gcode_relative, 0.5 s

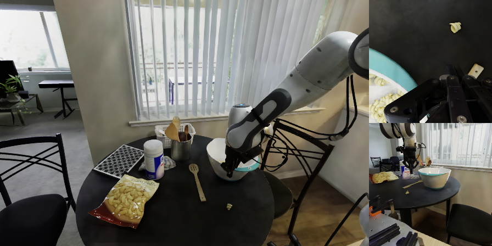R 486 117 162, 0 1 -100, -36 93 1, 3. Camera -89 521 736, 87 -26 -42, -28 -96 2

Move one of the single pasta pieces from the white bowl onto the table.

G91 G1 X2.1 Y1.1 Z0.3 A0.3 B1.6 C1.8 S2.7
